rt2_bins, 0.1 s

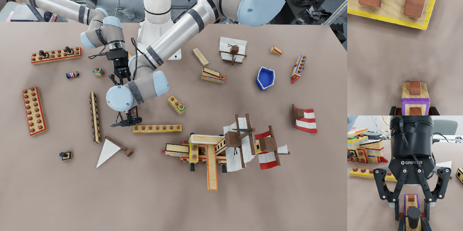R 370 -157 55, 82 17 -54, 20 -98 0, 31. L 415 -148 21, -45 -9 -89, 20 -98 0, 54. Camera 803 7 704, -42 7 -91, 6 100 5

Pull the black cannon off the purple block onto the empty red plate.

0 128 127 131 128 128 128 254 128 127 128 128 128 128 216
